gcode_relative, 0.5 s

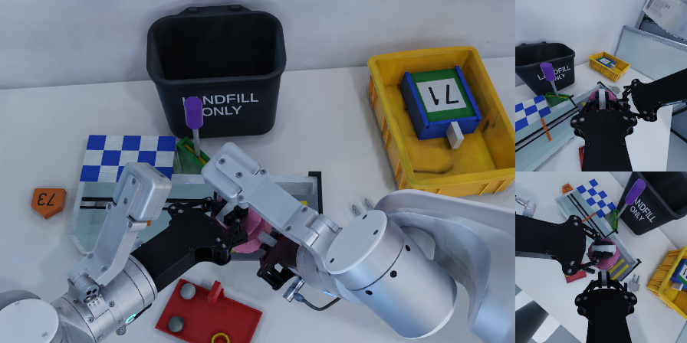R 461 -50 139, 47 29 -83, 74 -65 19, 10. L 496 -4 171, 66 -71 -24, -69 -70 18, 12. Camera 203 -19 744, 51 -2 -86, -4 -100 0

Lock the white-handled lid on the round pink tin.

T1 G91 G1 X-0.2 Y-0.1 Z-0.3 A0.0 B0.0 C0.0 S0.0
T2 G91 G1 X0.4 Y-2.9 Z-11.6 A0.6 B0.5 C0.0 S0.0
